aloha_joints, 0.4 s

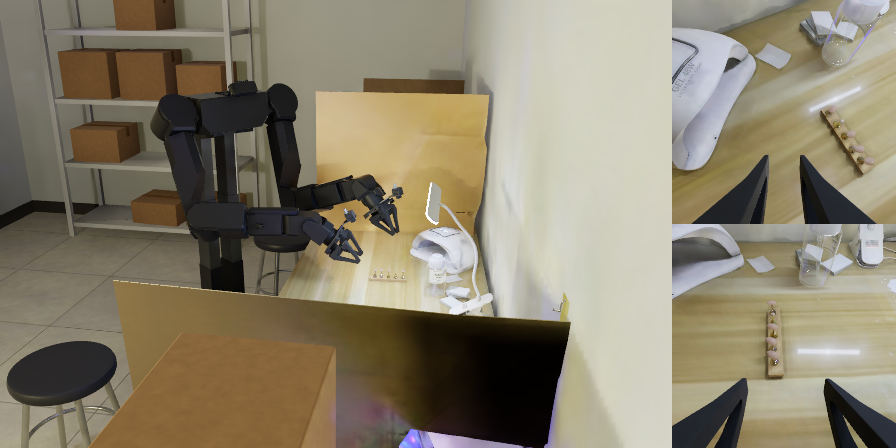R joints -42 8 56 -69 -37 -7 35, 577 65 79, 65 52 -56, 63 -77 2, 59. L joints 30 11 10 84 -16 3 -70, 577 218 122, 65 15 -75, 23 -97 0, 23. Camera 1806 -1099 797, -71 62 -34, 66 75 0
[0.526, 0.185, 0.181, 1.470, -0.288, 0.051, -1.228, 0.23, -0.736, 0.139, 0.974, -1.203, -0.640, -0.126, 0.607, 0.59]

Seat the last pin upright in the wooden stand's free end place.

[0.526, 0.185, 0.181, 1.470, -0.288, 0.051, -1.228, 0.24, -0.696, 0.210, 0.956, -1.307, -0.656, -0.128, 0.625, 0.60]
